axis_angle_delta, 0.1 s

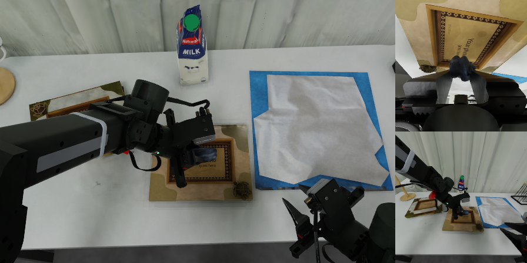R 312 -177 99, 68 55 -48, -63 78 0, 42. L 405 11 70, 8 -62 -78, 98 21 -7, 26. Camera 152 -5 702, 44 3 -90, 3 -100 -2

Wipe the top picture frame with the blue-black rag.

right position: 0.0 0.0 0.0; rotation: -0.44 -0.86 -0.26 0.1; gripper: 4.2
left position: 1.9 -2.5 -0.6; rotation: 0.72 0.44 0.53 0.6; gripper: 0.0
